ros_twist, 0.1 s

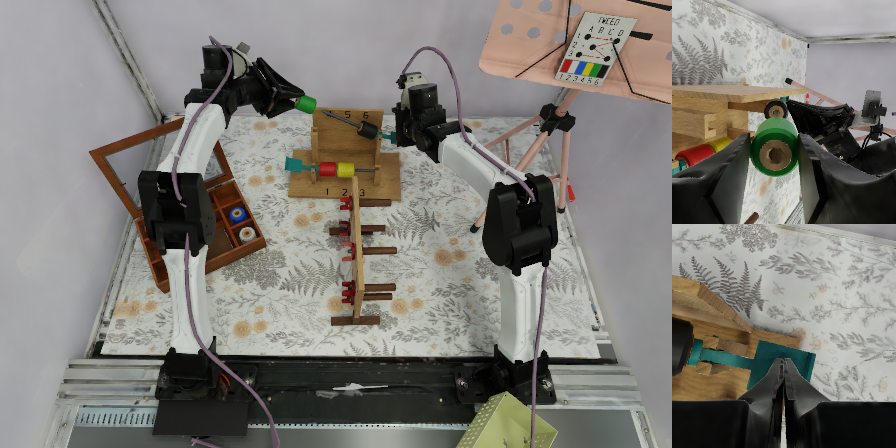R 580 -117 132, 79 18 -58, 23 -97 0, 0. L 595 144 233, 62 -69 -37, 2 -46 89, 37. Camera -125 44 896, 50 0 -87, 1 -100 1

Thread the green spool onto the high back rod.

right_twist: {linear: {x: 0.000, y: 0.000, z: 0.000}, angular: {x: 0.00, y: 0.00, z: 0.00}}
right_gripper: {position: 0.000}
left_twist: {linear: {x: -0.010, y: -0.019, z: -0.020}, angular: {x: 0.01, y: 0.06, z: -0.04}}
left_gripper: {position: 0.021}
